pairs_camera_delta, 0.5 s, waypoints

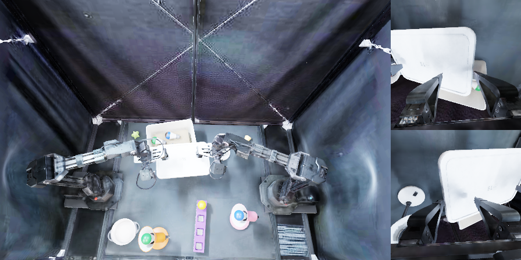R 41 125 1065, -40 40 83, -91 -9 -40, 62. L -163 139 1049, 37 35 86, -93 23 30, 62. Camera 1230, 3 -44 -90

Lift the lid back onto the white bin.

R: position x=-40 y=-51 z=+22 rotation rx=+0.4 ry=-3.4 rz=-1.7 | L: position x=-18 y=-50 z=+22 rotation rx=+1.3 ry=+0.2 rz=-2.7 grip=-1
